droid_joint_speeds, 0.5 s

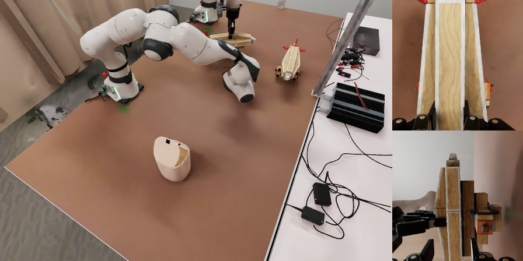R joints -3 63 28 -84 58 95 -47, 490 -80 129, -52 86 0, -1 -1 -100, 48. L joints -42 18 -10 -112 3 128 97, 383 63 169, -3 1 -100, -50 87 2, 32. Camera 861 -1146 848, -33 52 -78, 87 50 -3

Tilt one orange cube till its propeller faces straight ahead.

[0.00, 0.01, 0.00, 0.01, 0.00, -0.01, 0.00, 0.45, 0.01, 0.00, 0.00, 0.00, -0.01, -0.01, 0.01, 1.00]
